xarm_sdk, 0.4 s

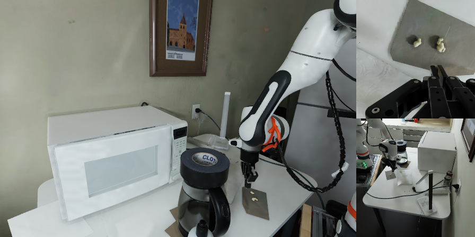R 324 -153 63, -13 7 -99, -59 80 13, 7. Camera 191 545 551, 58 -76 -30, -79 -61 4
arm.set_servo_cartesian([323.7, -153.4, 63.2, 172.2, -3.5, -143.0])
arm.set_gripper_position(67)

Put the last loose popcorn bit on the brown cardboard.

arm.set_servo_cartesian([284.1, -110.1, 47.6, 171.7, -4.7, -139.9])
arm.set_gripper_position(5)
